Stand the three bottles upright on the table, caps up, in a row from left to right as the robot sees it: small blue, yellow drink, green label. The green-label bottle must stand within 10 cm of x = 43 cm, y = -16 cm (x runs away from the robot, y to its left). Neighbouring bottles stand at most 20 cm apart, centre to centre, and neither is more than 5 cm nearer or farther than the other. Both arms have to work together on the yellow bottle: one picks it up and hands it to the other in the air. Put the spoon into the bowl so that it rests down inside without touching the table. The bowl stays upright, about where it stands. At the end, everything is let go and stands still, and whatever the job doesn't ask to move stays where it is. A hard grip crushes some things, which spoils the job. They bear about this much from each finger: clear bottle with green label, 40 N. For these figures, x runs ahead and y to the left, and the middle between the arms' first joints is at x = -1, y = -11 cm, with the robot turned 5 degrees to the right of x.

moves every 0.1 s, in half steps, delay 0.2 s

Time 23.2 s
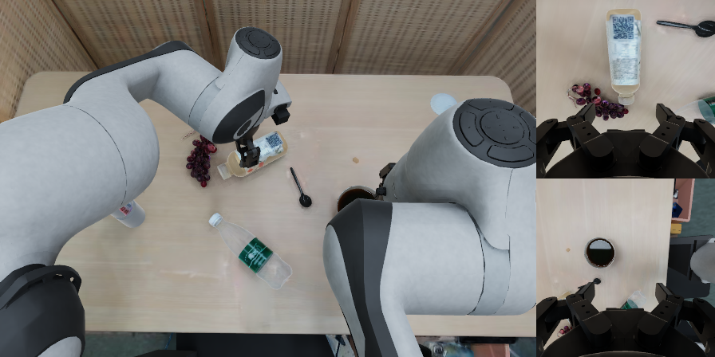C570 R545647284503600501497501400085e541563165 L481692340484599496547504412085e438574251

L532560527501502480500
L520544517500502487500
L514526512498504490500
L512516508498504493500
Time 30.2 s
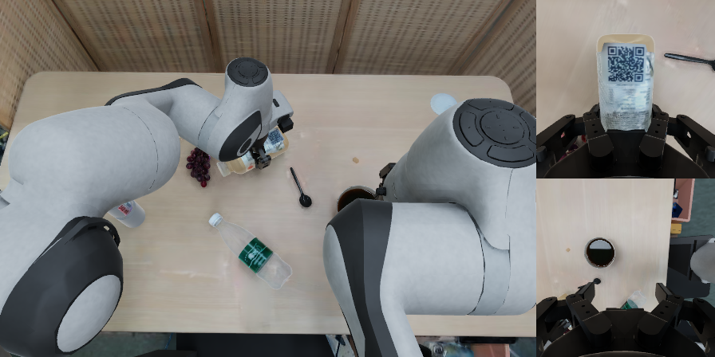C570 R545647284503600501497501400085e541563165 L489712345499600499549500413058e439584261

L503502505
L503488503494494498490
L503476500487486497490
L501460496474474494490
L500446494464466493490
L498438493458462493490
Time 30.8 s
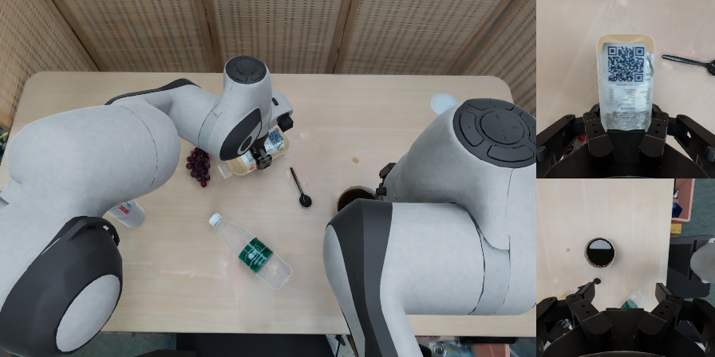C570 R545647284503600501497501400085e541563165 L490711344501600494555494417058e439584262

L498438490456458494490
L500444484454458492490
L503452481451458493490
L504458477451458493490
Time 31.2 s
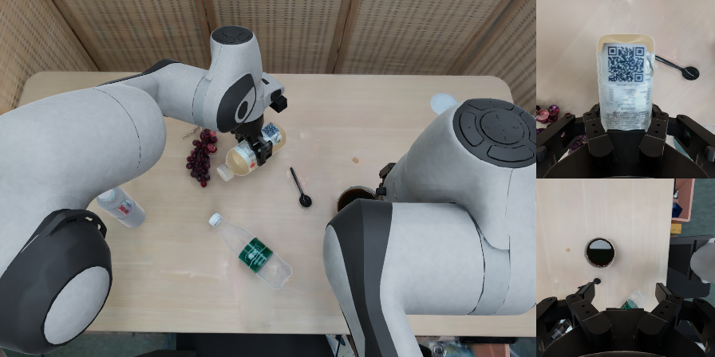C570 R545647284503600501497501400085e541563165 L489703341507597477568478431058e436584262

L504460477451456493490
L502462476450456491490
L498458475450456491490
L495458475450456491490
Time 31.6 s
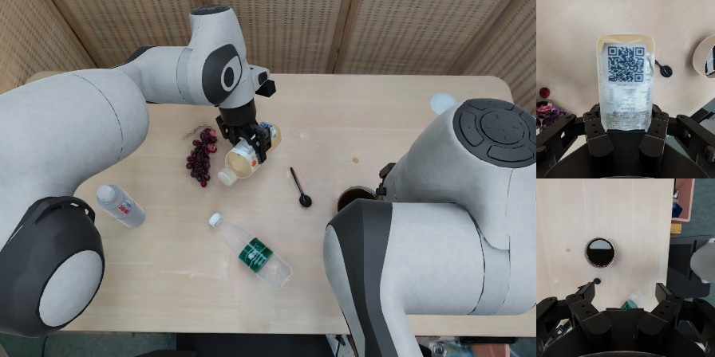C570 R545647284503600501497501400085e541563165 L489695336521587456582460458058e433585265

L494456474450458491490
R479490509500500500483 L489454472450458491490
R459482518500500500483 L486452473450458491490
R416468534500500500486 L482452474450458491490
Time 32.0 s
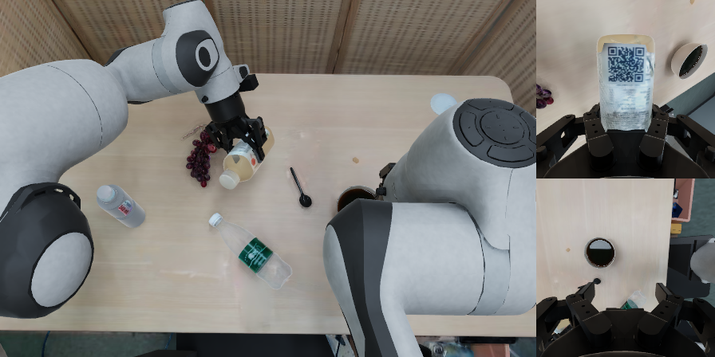C570 R545647284503600501497501400083e541563165 L487690332534576444586450485057e429587267

R379458547499502502495 L477452475448458490490
R356454556 L470456477448456490490
R348454562493506502500 L466458479448456490490
R348458565493510502500 L462460480448458490490
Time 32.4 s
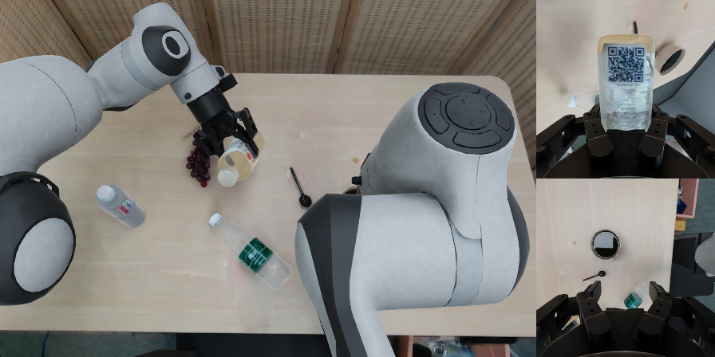C570 R535643289503600504498504400068e541562168 L485683329551560438583447517057e423587268

R350462569492512504500 L457460482448458490490
R351466570492514504500 L456460487448458490490
R351468573490514505500 L454460490448458490490
R350472575490514505500 L454460490448458490490
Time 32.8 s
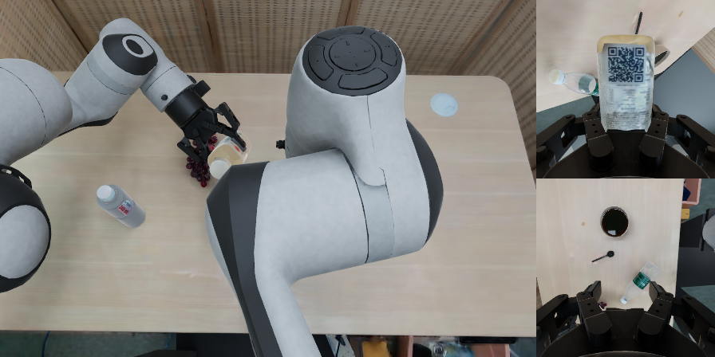C570 R513636297503600504495505400068e539558178 L479679328568542440573451547057e416587268

R349472576490514505500 L452460491448458490490
R347476578490514505500 L452458488447458489490
R349480579492514504500 L451456487447458489490
R351486583492512501500 L450454481448458490490
